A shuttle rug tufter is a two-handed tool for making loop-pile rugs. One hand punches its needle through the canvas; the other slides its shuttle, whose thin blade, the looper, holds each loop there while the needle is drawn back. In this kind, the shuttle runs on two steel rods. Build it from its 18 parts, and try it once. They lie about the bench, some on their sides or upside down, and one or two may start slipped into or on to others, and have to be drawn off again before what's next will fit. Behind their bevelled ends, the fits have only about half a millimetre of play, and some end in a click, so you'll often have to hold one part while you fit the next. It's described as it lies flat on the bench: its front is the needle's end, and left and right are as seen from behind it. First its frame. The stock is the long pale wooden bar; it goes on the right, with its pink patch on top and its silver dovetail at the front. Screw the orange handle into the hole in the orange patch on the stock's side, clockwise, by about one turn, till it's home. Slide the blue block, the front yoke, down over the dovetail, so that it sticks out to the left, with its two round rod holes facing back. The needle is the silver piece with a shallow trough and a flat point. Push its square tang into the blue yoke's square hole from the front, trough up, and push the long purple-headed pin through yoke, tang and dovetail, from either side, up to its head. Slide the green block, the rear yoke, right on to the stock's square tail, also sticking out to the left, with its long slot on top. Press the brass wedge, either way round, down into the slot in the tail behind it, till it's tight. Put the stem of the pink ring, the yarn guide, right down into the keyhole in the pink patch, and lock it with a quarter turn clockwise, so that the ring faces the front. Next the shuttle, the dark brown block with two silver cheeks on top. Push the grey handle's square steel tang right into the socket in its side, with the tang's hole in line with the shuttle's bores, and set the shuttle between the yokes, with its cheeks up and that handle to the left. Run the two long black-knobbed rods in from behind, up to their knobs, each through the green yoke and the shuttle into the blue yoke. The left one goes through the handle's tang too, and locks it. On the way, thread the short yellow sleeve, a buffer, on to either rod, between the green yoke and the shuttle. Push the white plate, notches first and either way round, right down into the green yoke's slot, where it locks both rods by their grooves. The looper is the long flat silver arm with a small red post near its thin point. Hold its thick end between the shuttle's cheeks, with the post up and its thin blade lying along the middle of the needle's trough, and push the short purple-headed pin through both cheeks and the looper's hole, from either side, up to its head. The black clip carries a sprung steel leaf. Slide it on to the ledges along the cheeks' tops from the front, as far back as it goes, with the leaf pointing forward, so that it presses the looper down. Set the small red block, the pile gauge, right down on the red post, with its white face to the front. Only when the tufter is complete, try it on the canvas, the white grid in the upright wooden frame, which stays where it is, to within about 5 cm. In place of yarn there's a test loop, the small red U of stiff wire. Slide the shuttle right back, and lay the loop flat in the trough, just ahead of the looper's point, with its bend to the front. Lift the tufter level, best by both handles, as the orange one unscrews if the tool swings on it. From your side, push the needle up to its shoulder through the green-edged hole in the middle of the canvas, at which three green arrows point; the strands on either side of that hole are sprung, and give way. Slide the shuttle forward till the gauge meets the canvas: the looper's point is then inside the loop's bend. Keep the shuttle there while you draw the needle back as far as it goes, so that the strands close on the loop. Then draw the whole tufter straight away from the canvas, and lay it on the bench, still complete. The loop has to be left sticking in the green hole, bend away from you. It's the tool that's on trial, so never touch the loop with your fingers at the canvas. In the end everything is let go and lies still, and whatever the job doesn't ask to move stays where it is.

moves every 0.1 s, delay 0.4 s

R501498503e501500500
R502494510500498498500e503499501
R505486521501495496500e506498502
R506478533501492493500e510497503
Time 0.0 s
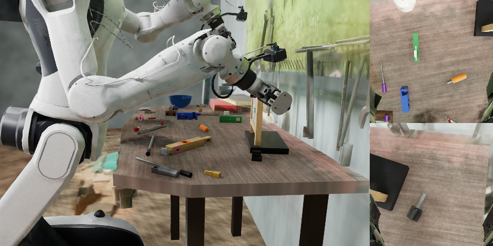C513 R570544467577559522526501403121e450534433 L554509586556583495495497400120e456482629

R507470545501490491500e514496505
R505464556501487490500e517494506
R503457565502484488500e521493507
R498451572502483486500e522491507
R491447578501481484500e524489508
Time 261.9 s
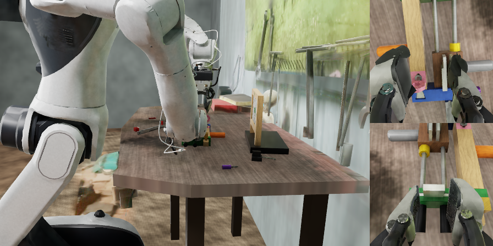C513 R508575514505534594600497496031e486485414 L515561535494587452401500513038e474459613

R511494477494516506500 L461498535506514498500e479481517
R512506469492521509500 L462507535507514498500
R513505469492522510500 L465513532505513498500
R513505466491523510500 L468524526504511499500
R514505465491524510500 L472531522504509500500e501502500
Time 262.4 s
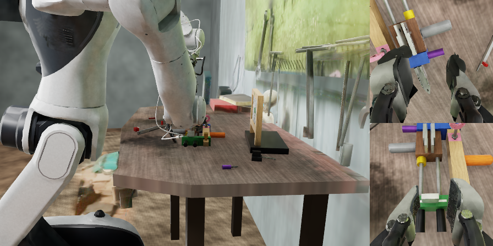C513 R510567511511538592599500488032e483480408 L498555552487593464407502537034e465450623

R514505465491525510500 L476535517503507501500e509503493
R514505465491525510500e482499485 L481536516503506500500
R514503467492525510505e485500488 L486530511502504500500
R515504467492525510505 L488524508502503501500
R514505467492524510505 L494513504
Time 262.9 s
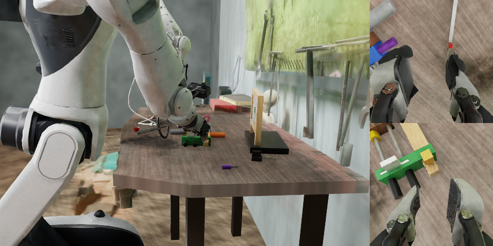C513 R518571494539556573585510448032e475476398 L483565566485596475417501556033e459450628

R515504467491524509500 L497505502
R515503468491523509500
R513503472492522509500 Le503496496
R513503475493519507500 Le504496496
R511504478494516506500
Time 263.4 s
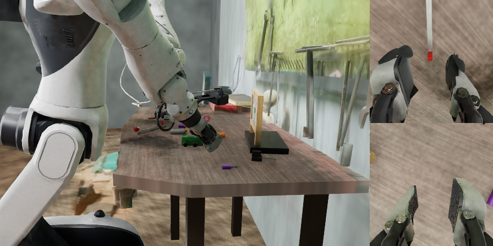C513 R526575474553575540550510414037e470475395 L478577570484596479420500561033e462454626

R508503484496512505500
R506502489497508503500
R503501495499504501500
hold
hold
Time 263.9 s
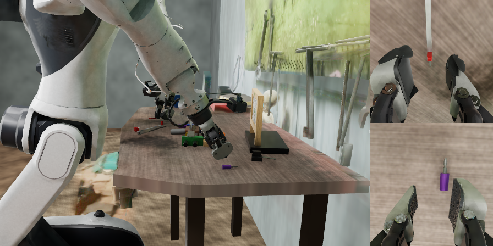C513 R532577460550586510516502401037e473476397 L478577570484596480421499561033e463453625

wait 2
R500505499500500500495 L500505500500500500493
R499510499500500501495 L500510500500500500493
R498508499 L499509500
R498507500500500500493 L499508500500500500493
R499508500500500500494 L500508499499500500494
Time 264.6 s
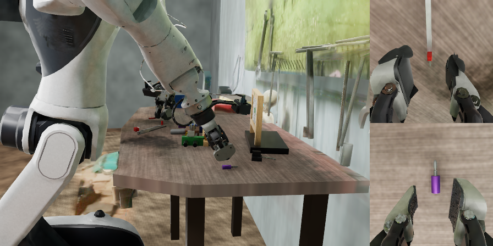C513 R533578458549587506511501401037e474476398 L478577570484596479420500561032e463454625

R498509500 L500508499
R500507500 L500507500
R500505500e506497504 L500505500
R500505500500500500493e506497505 L499505499500501500494
R500506500499499500493 L499507499500501500494
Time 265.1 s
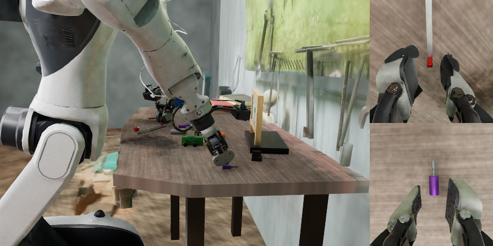C513 R533582458549587506510501401028e474478398 L478581570484596479420500560022e464456624

R499505500 L500505499
R498504500500500500478 L500502500500500500484
R499502499500500500479 L500501499500500500484
R499501499500500500490 L500501499500500500493
R499501500500500501490 L500500499500500500495
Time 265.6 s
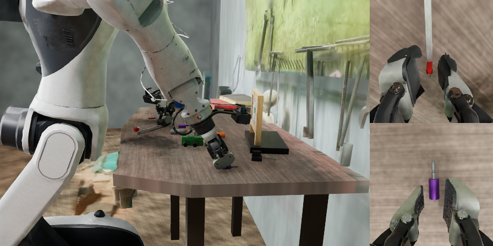C513 R533584458549587506510501401022e476478400 L478584570484596479421500561017e465458623

R499501500500500501490 L499500500500500500495
L499501500500500500495
hold
hold
hold
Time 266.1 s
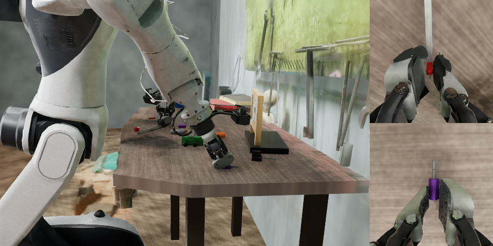C513 R533585458549587506510501401011e476478400 L478584570483596479421500561006e466458623

hold
R499490499 L499489500
R499479499 L499478500
R495467516506497499490 L520476501500490500495
R489461533511494499490 L539480503500481500495
R484463542514494500490 L552481504501477498495
R485465545515495499490 L551481504501477498495
R483473547515496500490 L548483504501479499495
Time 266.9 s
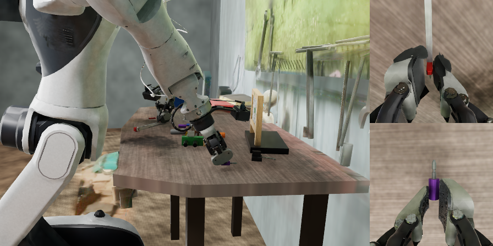C513 R531580458548588507511502401011e475476399 L479579570483596478419499559006e464455624

R481480549515497501490 L546484503501480499495e508491490
R479488551514498502490 L538489503501484499495e509493489
R478493553514499502490 L531494504501487499495
R477497554512501502490 L518502503501492499495
R476499554510502503490 L510505501500496499495
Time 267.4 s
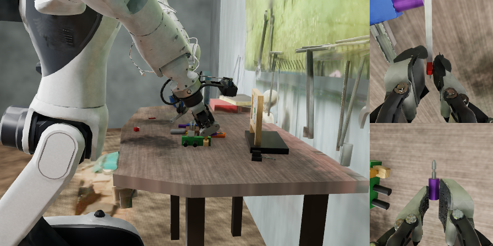C513 R523565479545583532519526405011e472474396 L500571571492596474403498523006e464452623

R475499555509503503490 L503504500
R476500554507505502490 L502501500
R475505554505506502490e522532544
R476508554504507502490e520534550
R478513549502508501490
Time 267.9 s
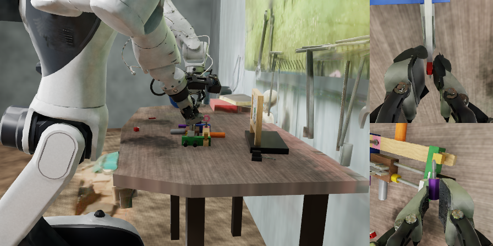C513 R513563505543577547515546412011e479482404 L511570572497597475400499507006e467452620

R479516546501508500490
R482520538499506500490e503528549
R486520531499505500490e503517544
R493516518499503499490
R495514510
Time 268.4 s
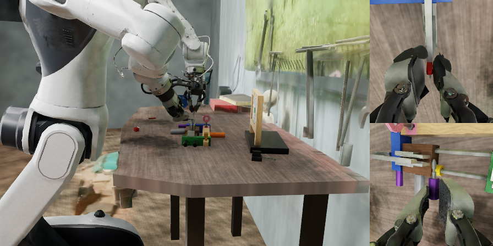C513 R502568529548575545501551414011e487499425 L511570572498597474400499506006e468452620

R499508503
R500502501e503497505
Re504496504
R502498501
R502498501
